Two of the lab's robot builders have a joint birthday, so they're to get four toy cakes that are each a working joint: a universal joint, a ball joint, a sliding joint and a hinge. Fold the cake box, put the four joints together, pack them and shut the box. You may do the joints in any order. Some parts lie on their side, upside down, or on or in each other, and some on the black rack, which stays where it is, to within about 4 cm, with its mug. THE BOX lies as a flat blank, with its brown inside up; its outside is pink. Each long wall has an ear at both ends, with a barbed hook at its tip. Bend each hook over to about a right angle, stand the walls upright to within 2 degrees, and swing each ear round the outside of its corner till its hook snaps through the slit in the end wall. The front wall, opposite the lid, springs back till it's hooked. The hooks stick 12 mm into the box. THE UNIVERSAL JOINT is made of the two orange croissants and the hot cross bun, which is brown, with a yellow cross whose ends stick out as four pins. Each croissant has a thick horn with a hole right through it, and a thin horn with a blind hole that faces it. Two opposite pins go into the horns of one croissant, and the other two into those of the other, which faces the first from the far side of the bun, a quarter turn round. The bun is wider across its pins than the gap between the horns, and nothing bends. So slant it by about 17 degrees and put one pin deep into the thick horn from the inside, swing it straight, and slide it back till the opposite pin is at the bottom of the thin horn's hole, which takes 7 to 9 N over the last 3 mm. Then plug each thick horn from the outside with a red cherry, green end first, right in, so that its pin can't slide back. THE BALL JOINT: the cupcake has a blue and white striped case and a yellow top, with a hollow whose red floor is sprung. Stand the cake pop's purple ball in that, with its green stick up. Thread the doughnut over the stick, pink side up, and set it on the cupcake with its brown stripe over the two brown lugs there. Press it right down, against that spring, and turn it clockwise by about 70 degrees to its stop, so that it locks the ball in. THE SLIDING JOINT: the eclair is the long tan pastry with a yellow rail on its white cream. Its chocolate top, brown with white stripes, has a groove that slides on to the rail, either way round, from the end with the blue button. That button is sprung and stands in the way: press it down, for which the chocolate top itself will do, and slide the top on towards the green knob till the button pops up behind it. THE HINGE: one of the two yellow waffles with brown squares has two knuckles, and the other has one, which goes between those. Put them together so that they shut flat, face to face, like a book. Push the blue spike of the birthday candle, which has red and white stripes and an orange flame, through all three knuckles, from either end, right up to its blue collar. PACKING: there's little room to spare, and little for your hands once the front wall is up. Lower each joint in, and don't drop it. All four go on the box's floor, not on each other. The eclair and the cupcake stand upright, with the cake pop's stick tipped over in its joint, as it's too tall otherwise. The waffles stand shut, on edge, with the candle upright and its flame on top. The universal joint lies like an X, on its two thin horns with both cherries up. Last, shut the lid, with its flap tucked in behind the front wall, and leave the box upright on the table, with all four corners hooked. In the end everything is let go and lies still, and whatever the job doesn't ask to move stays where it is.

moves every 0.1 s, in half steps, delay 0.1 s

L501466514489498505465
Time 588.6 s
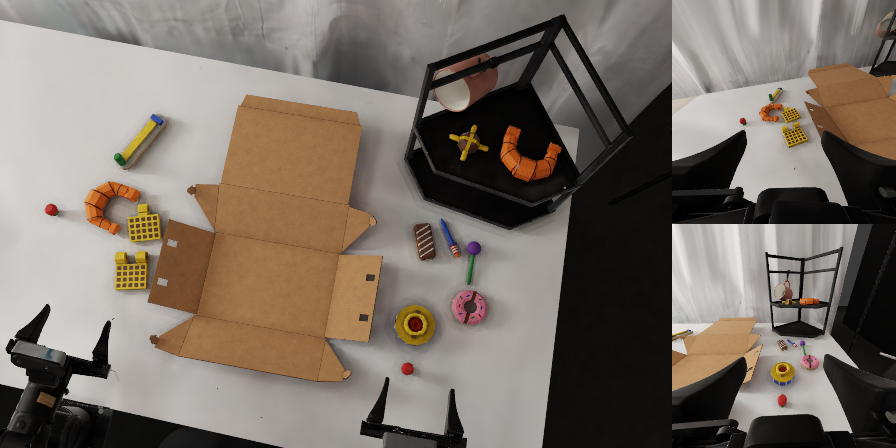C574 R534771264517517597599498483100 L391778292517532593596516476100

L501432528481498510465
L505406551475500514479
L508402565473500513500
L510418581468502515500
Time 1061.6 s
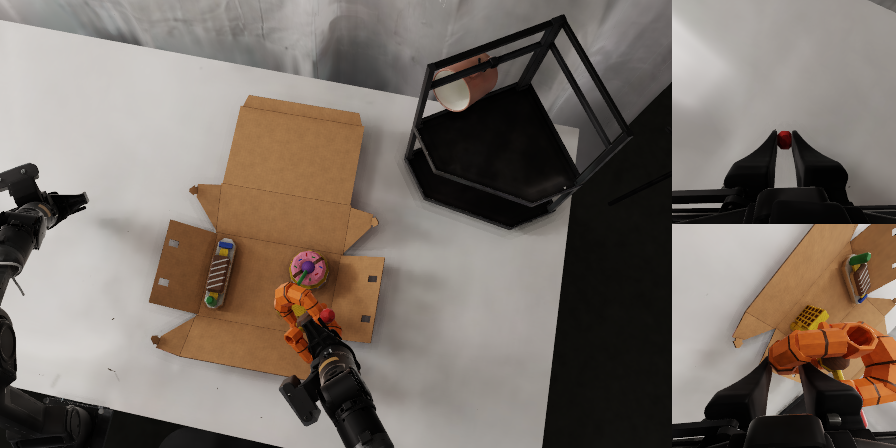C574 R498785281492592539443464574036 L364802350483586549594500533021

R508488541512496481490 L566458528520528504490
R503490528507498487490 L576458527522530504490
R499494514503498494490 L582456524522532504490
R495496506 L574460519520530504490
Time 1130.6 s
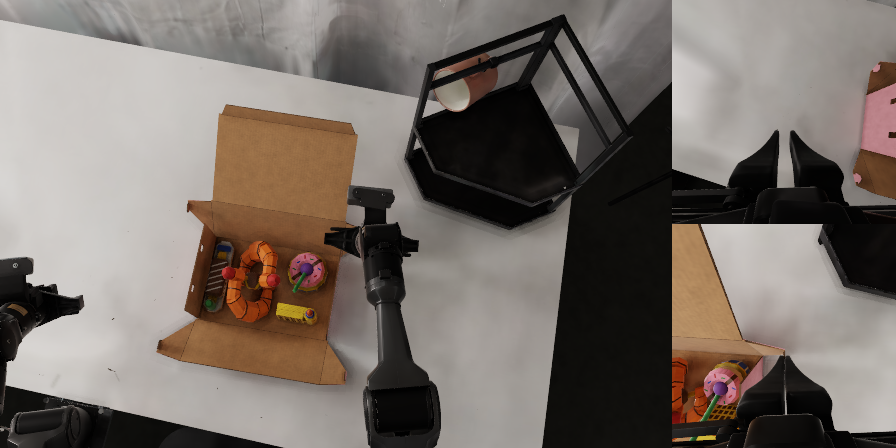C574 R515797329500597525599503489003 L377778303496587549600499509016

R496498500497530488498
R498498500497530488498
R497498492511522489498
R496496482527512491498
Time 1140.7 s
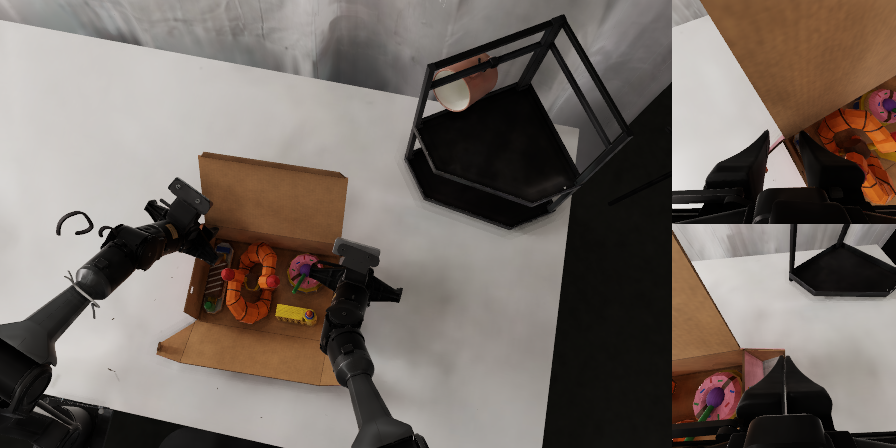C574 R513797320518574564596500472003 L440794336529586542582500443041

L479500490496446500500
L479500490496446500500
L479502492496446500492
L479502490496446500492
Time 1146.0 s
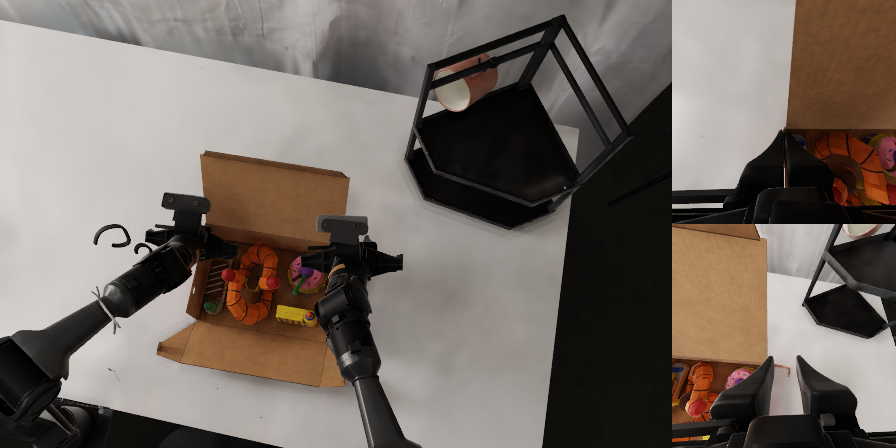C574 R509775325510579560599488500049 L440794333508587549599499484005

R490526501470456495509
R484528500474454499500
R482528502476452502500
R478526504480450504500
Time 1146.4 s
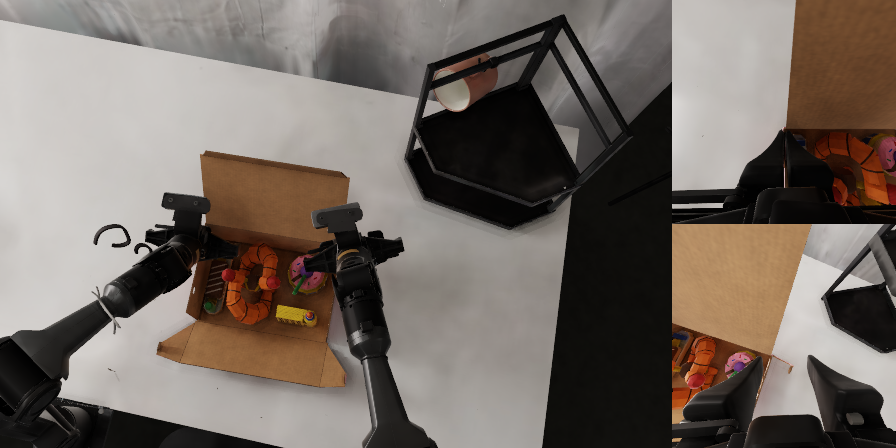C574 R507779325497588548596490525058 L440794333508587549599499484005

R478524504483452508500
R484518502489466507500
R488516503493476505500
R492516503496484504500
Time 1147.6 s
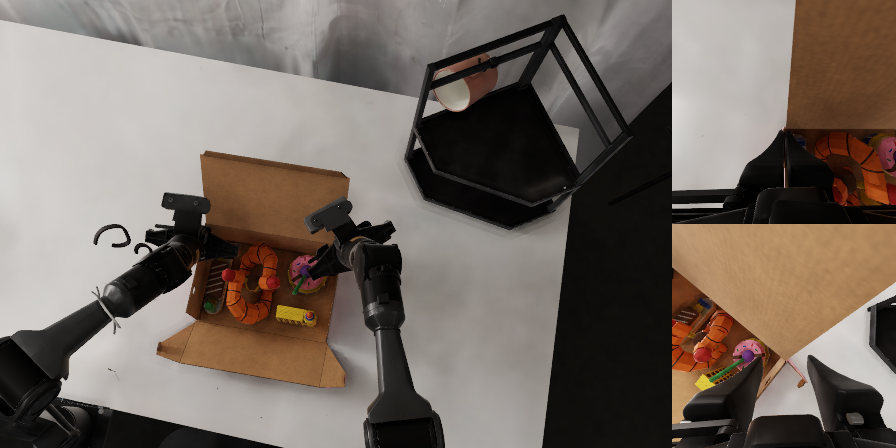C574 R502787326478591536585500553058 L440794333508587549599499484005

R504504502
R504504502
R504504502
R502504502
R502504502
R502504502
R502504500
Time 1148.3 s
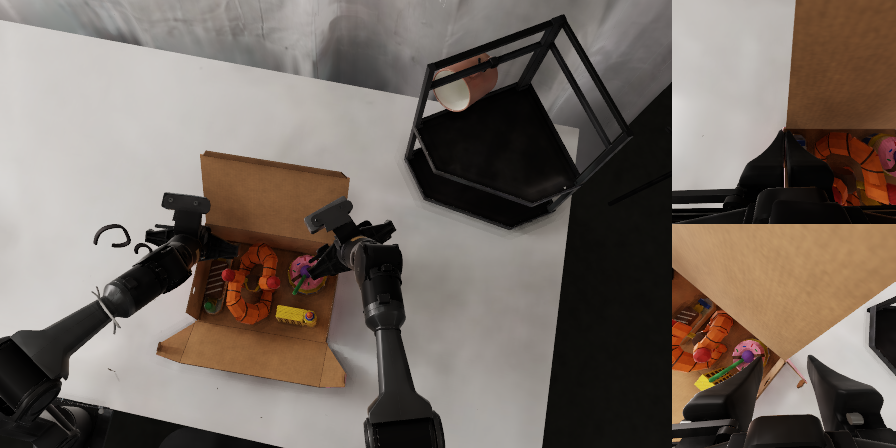C574 R502787326478591536585500553058 L440794333508587549599499484005

R502504500
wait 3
R502514500
R502524500
R502528500
R502520500
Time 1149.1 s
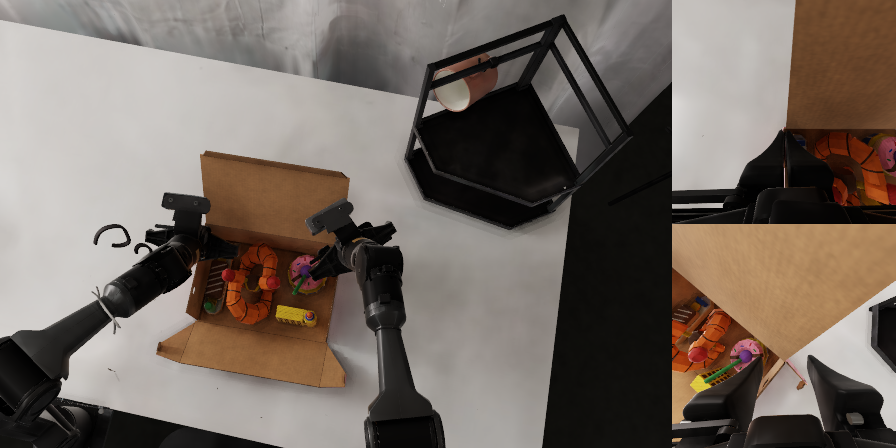C574 R503790326478591536585500553058 L440794333508587549599499484005

R502516500
R502514500
R500516500
R500518500500502500500
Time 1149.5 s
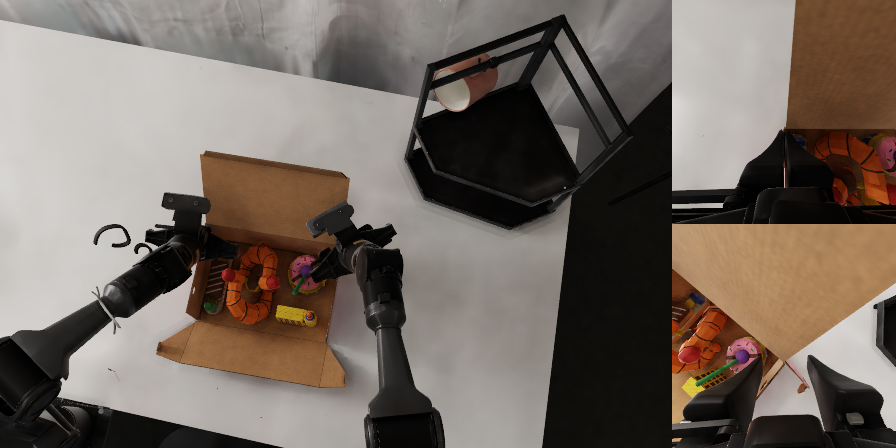C574 R503792326478591536585500553058 L440794333508587549599500484005

R502520500
R500514500
R500508500
hold
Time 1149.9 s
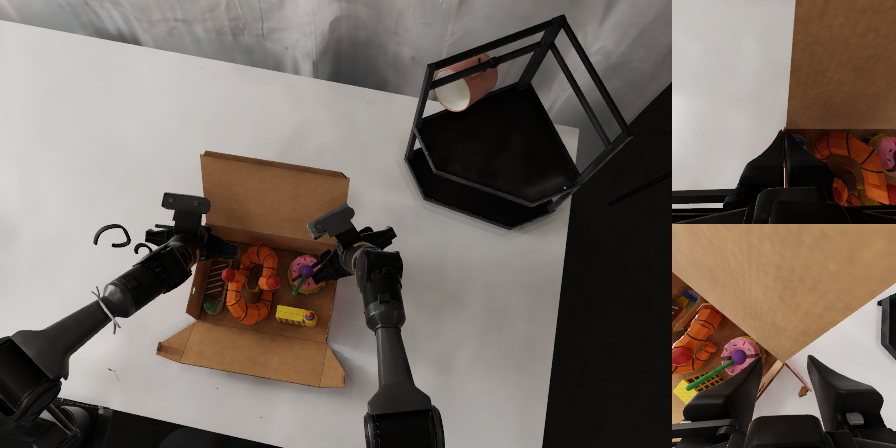C574 R503795326478591536585500552058 L440794333508587549599500484005

hold
hold
R496500498498500500481
R492500495498500500481
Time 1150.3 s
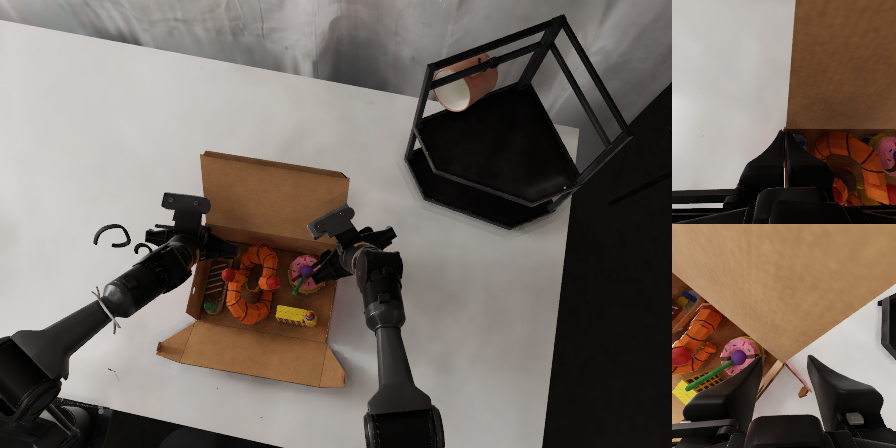C574 R503795326478590536585500552049 L440794333508587549599500484005

R497500494500516502491
R501500492500532502500
R505498490500544502500
R507494489500546500500
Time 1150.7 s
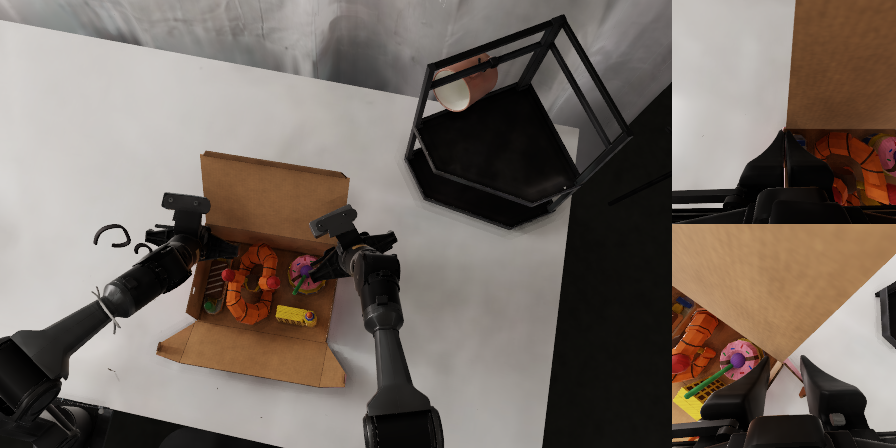C574 R504795326482590539592501540040 L440794333508587549599500484005

R507496487498548500500
R508496485498548500500
R508496485500550500500
R506496484500550500500
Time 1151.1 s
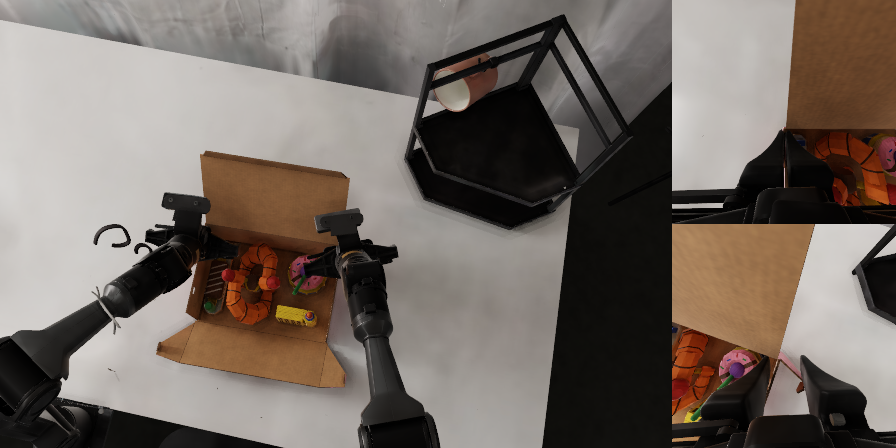C574 R505795324494591542599500514040 L440794333508587549599500484005

R504496484500550500492
R504496484500550500492
R499496488498536500489
R497496492498522500493
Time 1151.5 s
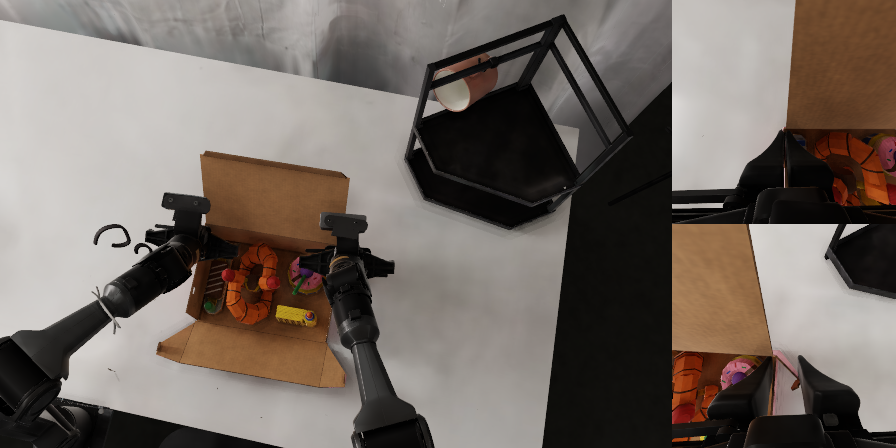C574 R506795323505590543599500488029 L440794333508587549599500484005

R493498493498510500491
R490498495498506498493
R492498497498504498493
R494498497498502498495
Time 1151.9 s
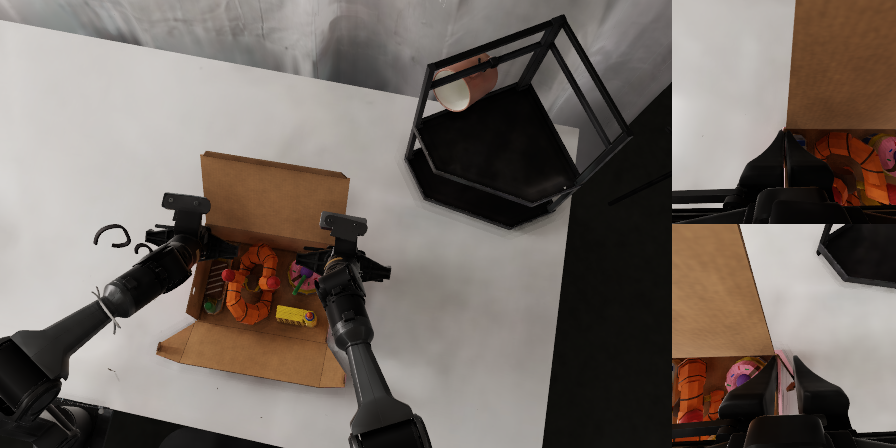C574 R505795323506590543599501483020 L440794333508587549599500484005

R494498497498500498493
R494498497498500498494
R492498497498500498492
R492498499496502498494
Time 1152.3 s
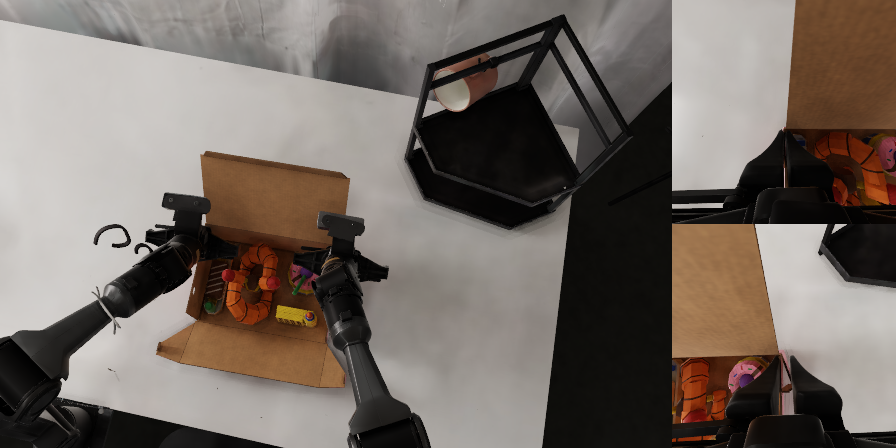C574 R503795323506590543599501484010 L440794333508587549599500484005

R494498497
hold
hold
hold
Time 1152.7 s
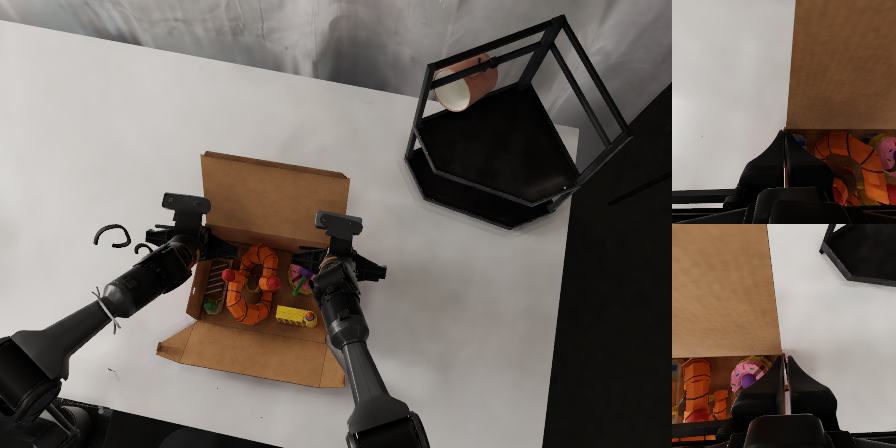C574 R503795323506591542599501484008 L440794333508587549599500484005

hold
hold
hold
hold
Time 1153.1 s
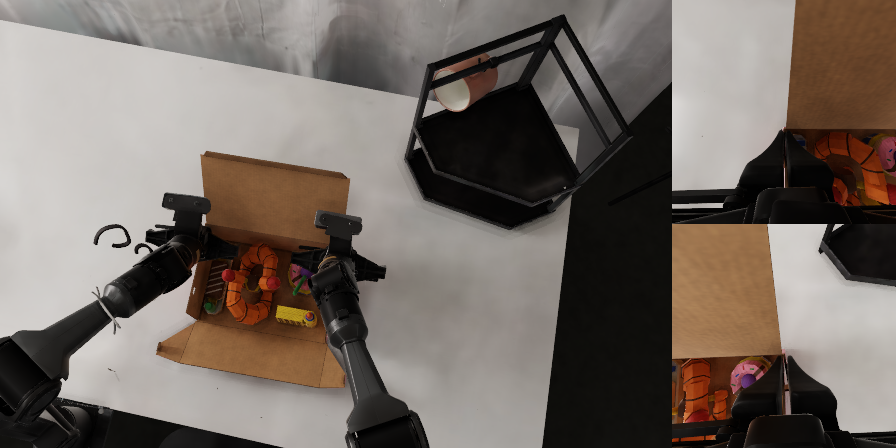C574 R503795323507591541599500483008 L440794333508587549599500484005

hold
R500498500500500500492
R500498500500498500492
R502498500502498500495
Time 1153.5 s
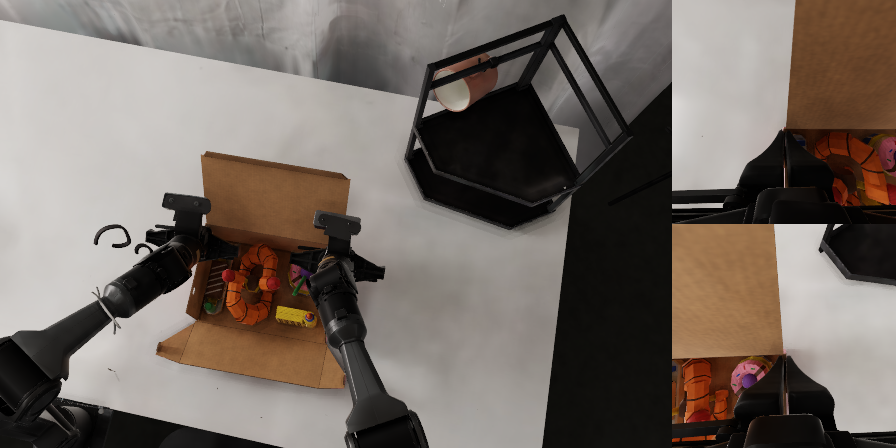C574 R503795322507591541598500483005 L440794333508587549599500484005

R502498500502500498495
R502500500500500500495
hold
hold
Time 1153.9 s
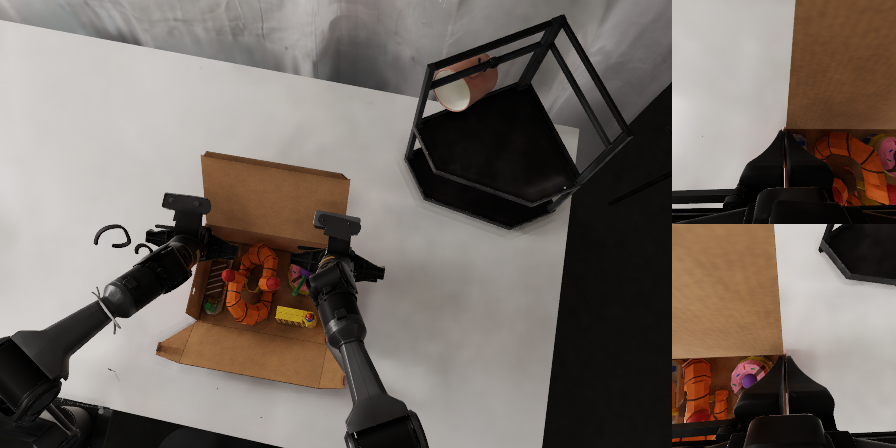C574 R503795322507591541598500483005 L440794333508587549599500484005

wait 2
R502498500502500500515 L500500500500500500516
R502498500502498500515 L500500500500500500516
R502498500502500500511 L500500500500500500512
hold
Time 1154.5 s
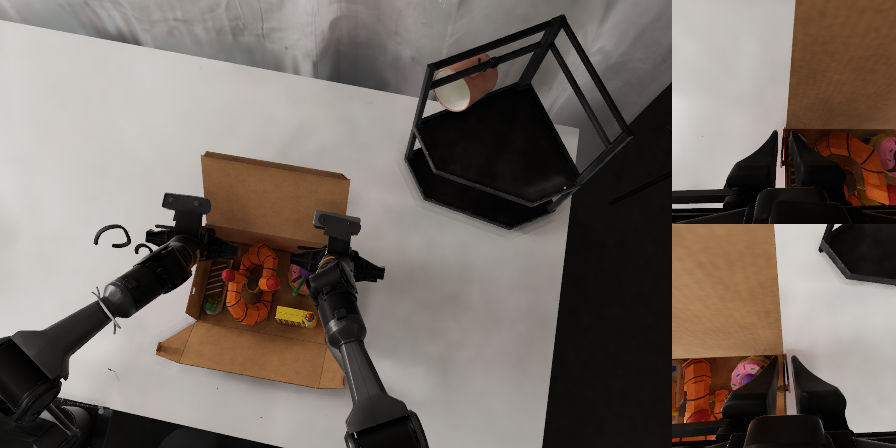C574 R503795322507591541598500483019 L440794333508587549599500484020

hold
hold
hold
R502470500 L500470500
R502440500 L500440500
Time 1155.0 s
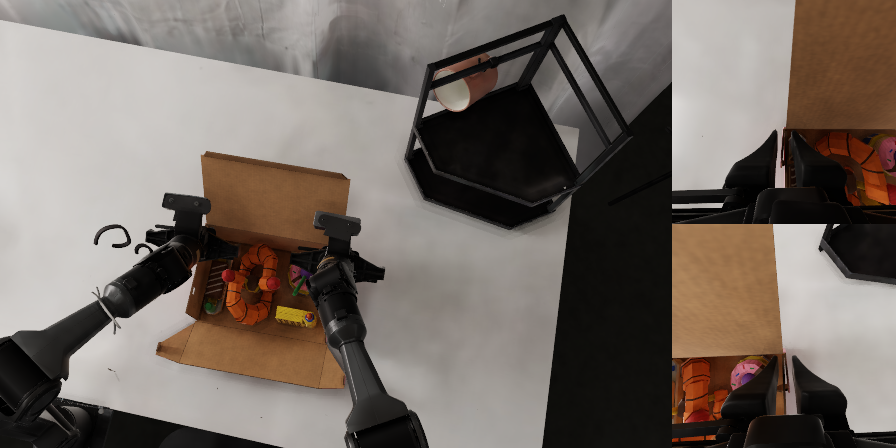C574 R503795322507591541598500483019 L439794333508587549599500484020

R527432491500502500500 L509438489504508502500
R548438481500504500500 L518452478508516505500
R558456478 L521472474509520507500
R567470470500508500500 L523484472509524509500
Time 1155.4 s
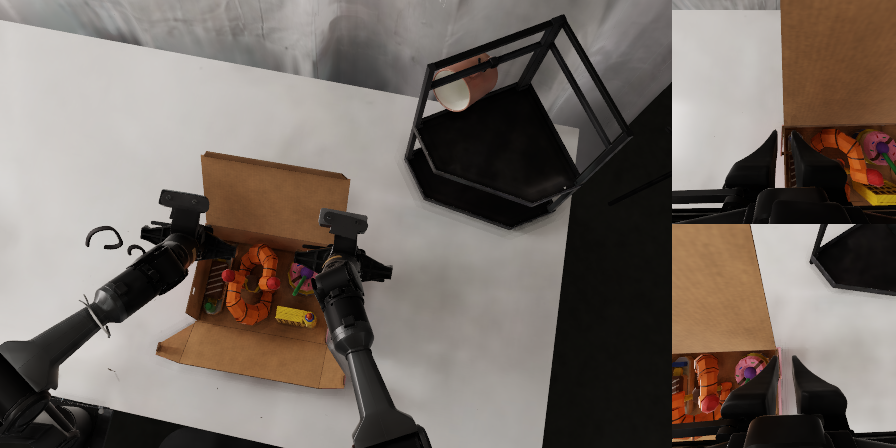C574 R508784320508590542598500482019 L441785331509585551597503478020

R572478461498508500500 L519492468509526511500
R577480455498508502500 L521494466511528513500
R555486467 L516496475509520509500
R552488463500506502500 L518494476509522507500
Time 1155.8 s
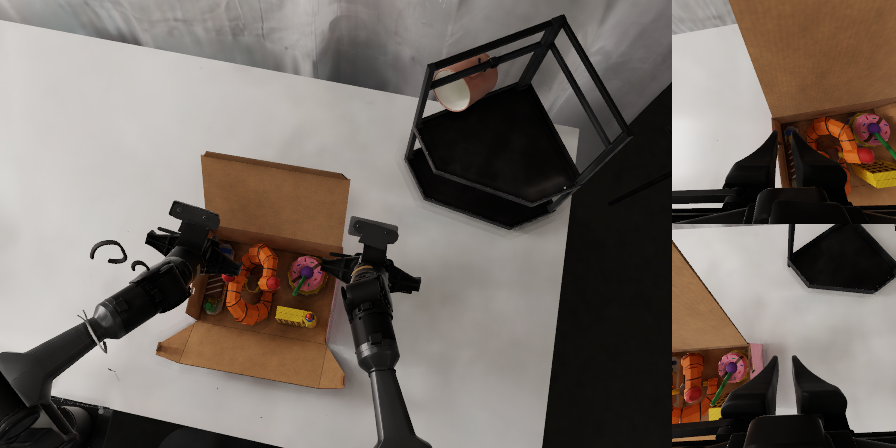C574 R519780314510590542597500478019 L444783326511583554593510465020

R555488455500506502500 L521494472509524507500
R565486448500508500500 L526494464511528509500
R548488464502506500500 L523496474509522507500
R546490460502506500500 L521496474509522507510
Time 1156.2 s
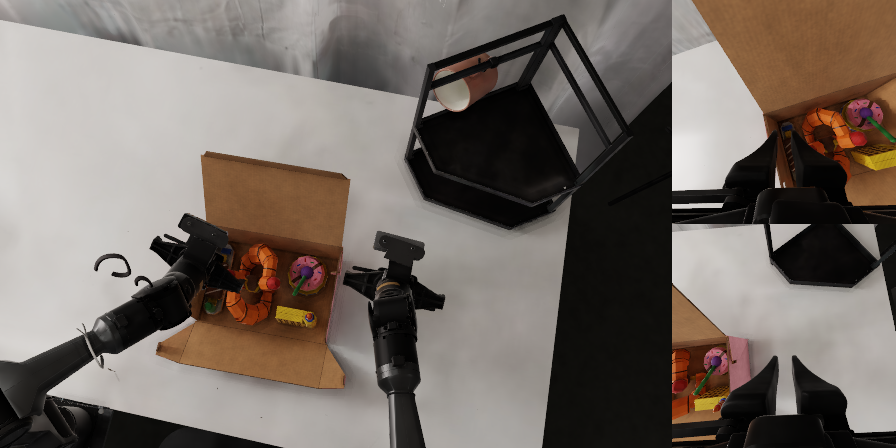C574 R528778307512590542597500474019 L446782321513581557588517455020

R549492451502508502500 L521494470509524507510
R558490439502508502500 L526494462511528509505
R542490458502506502500 L521496472508522505500
R537494453502506500500 L519498472508524505500
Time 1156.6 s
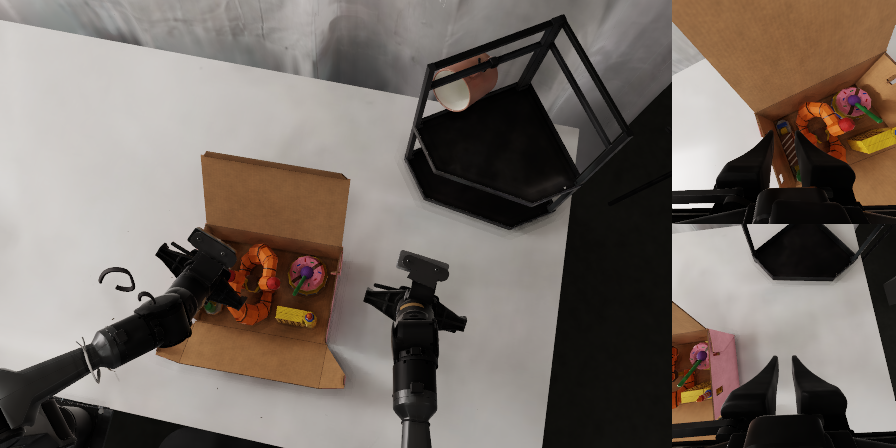C574 R537776299513590542595500470019 L449781317517579559581523446030

R540496444502506500500 L519498468509526507500
R547498430502508500500 L524498460511530509500
R535498451502506500500 L519498470509522507500
R527502448504506500500 L519500468508522505500
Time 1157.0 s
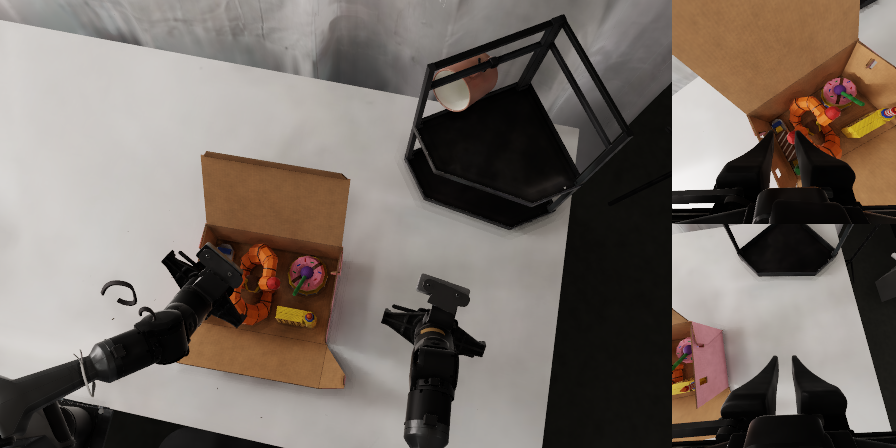C574 R543775289515589543594500467019 L451781312521577560571530437030

R528504438504508500500 L518500464509524507500
R533506425504510498500 L520500456509528509500
R523502448504508500500 L517500468508522505500
R519506446504508498500 L515502467507522507500
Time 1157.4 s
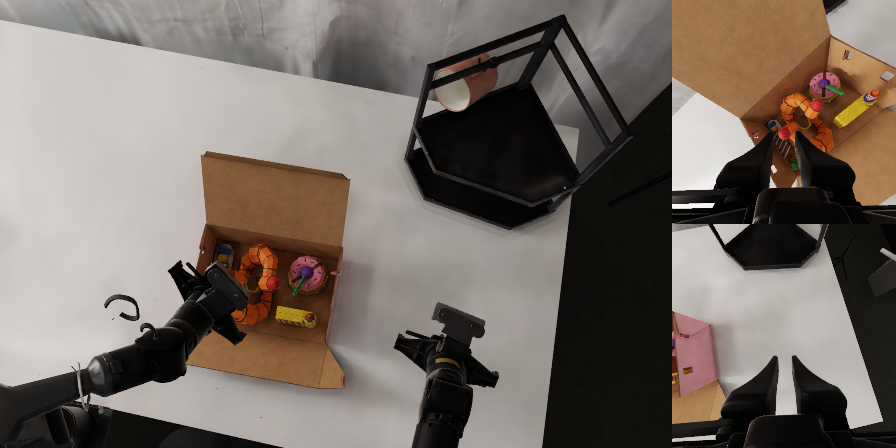C574 R548776279518588544593499462019 L454780306525575561561536430030

R518512435504508498500 L514504461509524507500
R520518422504510496500 L517504453509528509500
R511514445504506498500 L511504465507520507500
R505508474 L512506455509526509500
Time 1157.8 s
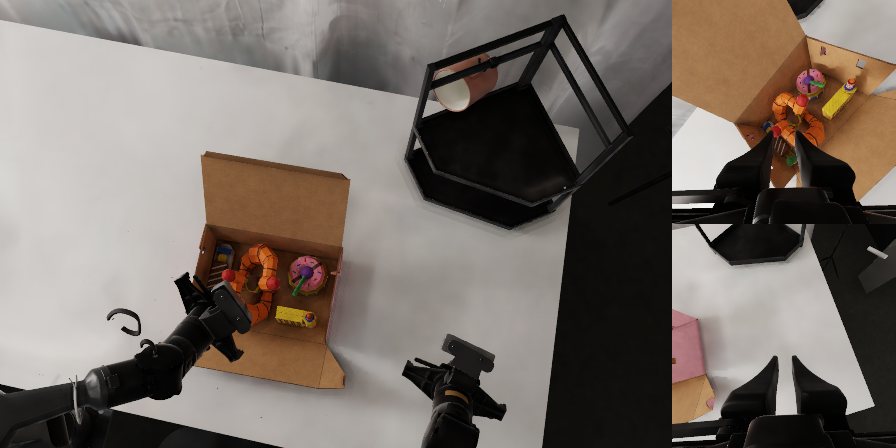C574 R551778268522587545590499457019 L456781300530574561550542425030

R501502494 L512510441513532513500
L509514427515540515500
L508516422516542518500
L498522421518540520500
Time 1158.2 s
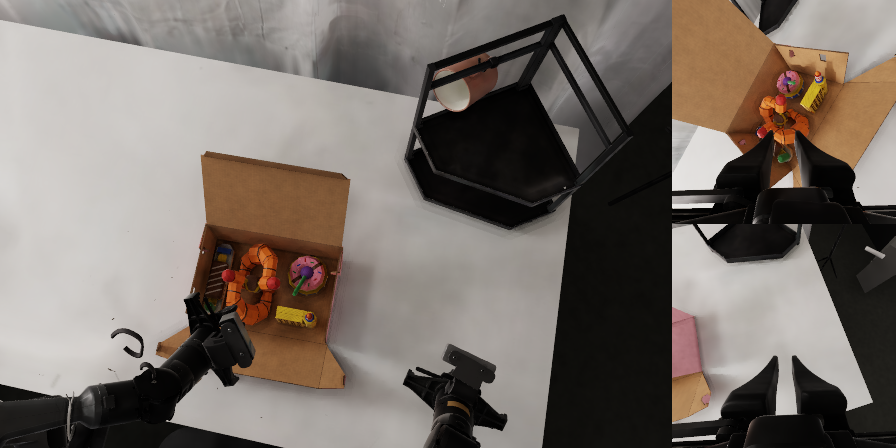C574 R551778267522587545591499458019 L458782289538572559530551419030

L494528421518538522500
L491520447513524515500
L483526452512518517500
L475532445516518522500
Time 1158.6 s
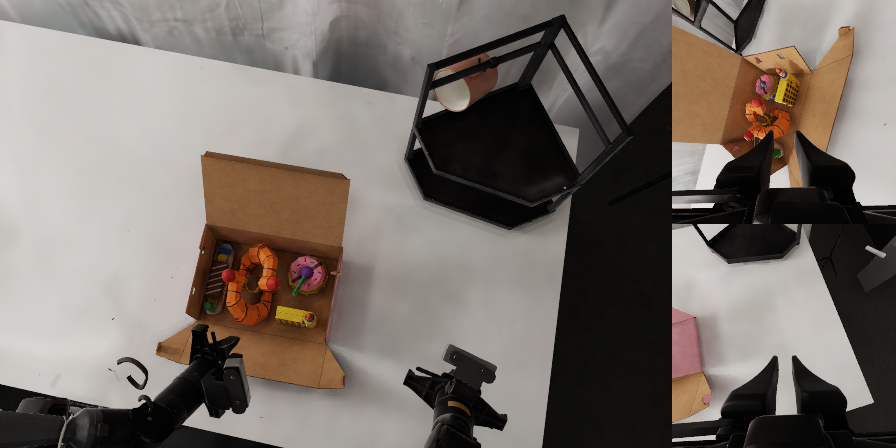C574 R551778267522586545590500457019 L457786278541571557509559420030

L475532451514514519500
L462538460518506524500
L449546465519498528500
L451542471517496528500
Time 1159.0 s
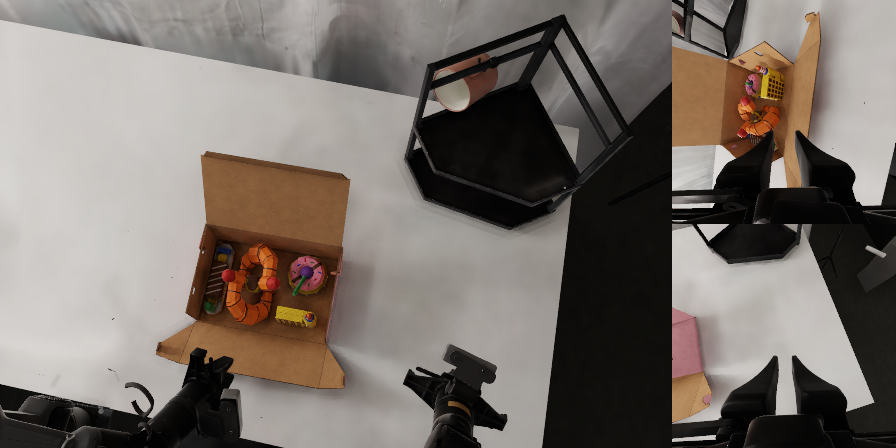C574 R551778267522586545590500457019 L453790269538570561495567426030

L445536483518488526500
L445532491516482524500
L444528497516480520500
L454522500515482515500
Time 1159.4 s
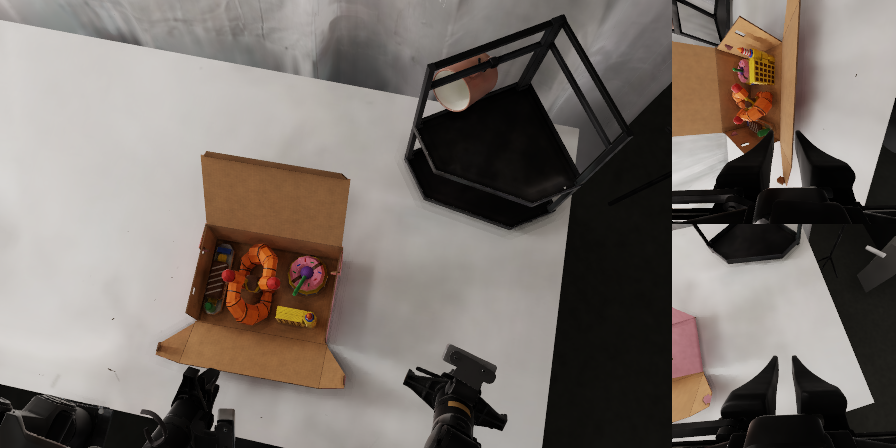C574 R551778267522586545590500457019 L446795267526568568490572432030

L463522506511486513500
L473522513509488511500
L476522516507490509500
L478520516505490507500
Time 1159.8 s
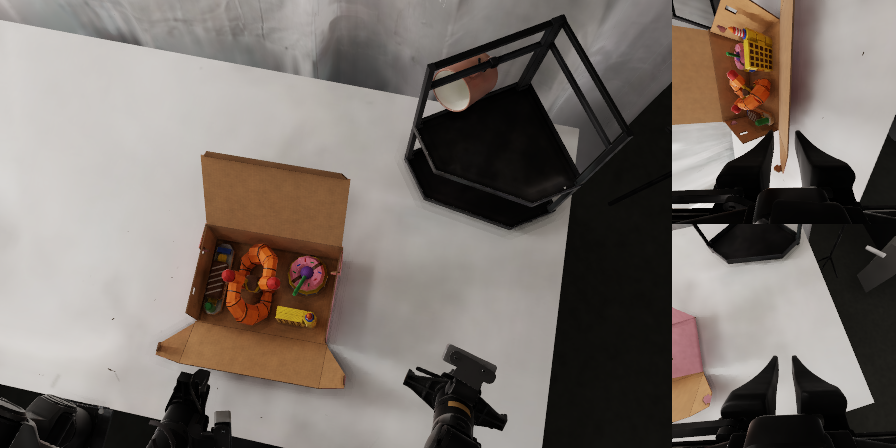C574 R551778267522586545590500457019 L442797267520566572490575434030

L480518516505492507500
L482518516507492507500
L484518517507494507500
L488514515506494505500
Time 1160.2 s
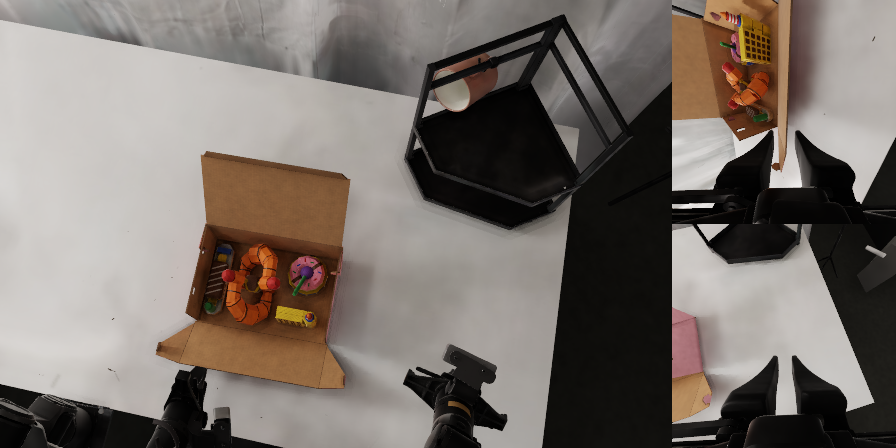C574 R551778267522586545590500457019 L440799269516565574491576435030

L491508511504496504500
L491506507
L491506505
L494506503
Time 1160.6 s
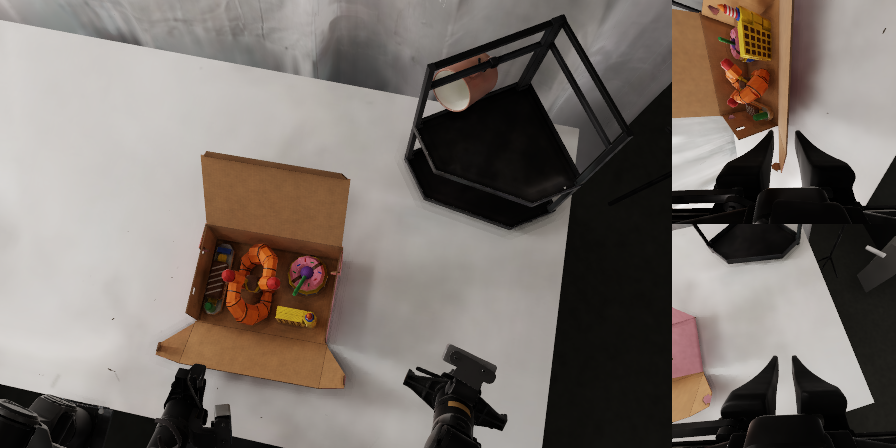C574 R551778267522586545590500457019 L440800269515565575491576436030

L491506505
L491506505
L491506505
L494506503
L494506503
L494506503
L494506503
L494504503
L494504503
L495512514
L496518520
L498520522
L499516514
L499516512
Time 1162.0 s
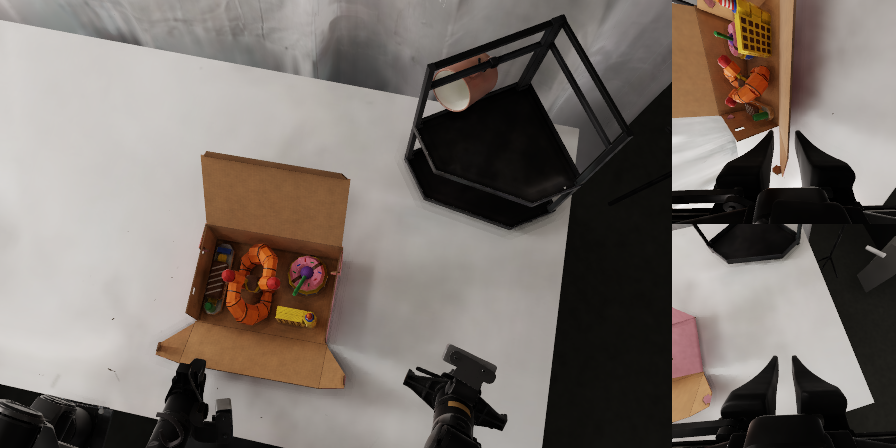C574 R551778267522586545590500457019 L440801273514564575491577436030

L499516512
L499518514
L499518514
L499516514
